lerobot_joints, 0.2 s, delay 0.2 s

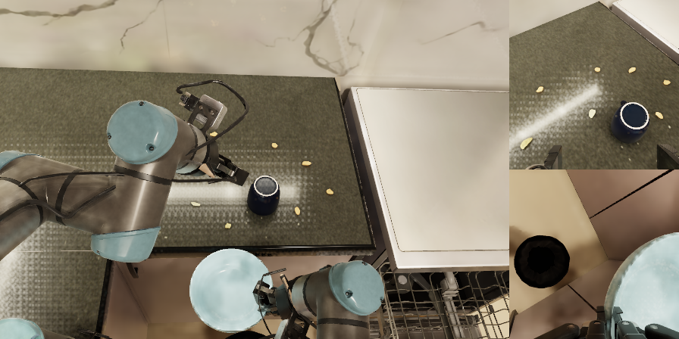R joints 92 -91 155 -161 -70 21, 246 -28 9, 5 36 -93, 13 92 36, 8. L joints -98 -68 -140 -31 80 -166, 418 139 212, 52 -16 -84, -27 -96 1, 88. Camera -3 0 849, 56 9 -82, 29 -95 9
{"right_j1.pos": 91.8, "right_j2.pos": -91.1, "right_j3.pos": 154.7, "right_j4.pos": -161.1, "right_j5.pos": -70.4, "right_j6.pos": 21.2, "right_grip.pos": 10, "left_j1.pos": -97.9, "left_j2.pos": -68.2, "left_j3.pos": -139.5, "left_j4.pos": -30.9, "left_j5.pos": 80.0, "left_j6.pos": -165.7, "left_grip.pos": 100}

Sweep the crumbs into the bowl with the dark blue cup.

{"right_j1.pos": 103.2, "right_j2.pos": -62.5, "right_j3.pos": 153.5, "right_j4.pos": -192.2, "right_j5.pos": -72.1, "right_j6.pos": 33.0, "right_grip.pos": 1, "left_j1.pos": -105.3, "left_j2.pos": -86.7, "left_j3.pos": -145.5, "left_j4.pos": -3.2, "left_j5.pos": 78.6, "left_j6.pos": -163.7, "left_grip.pos": 100}
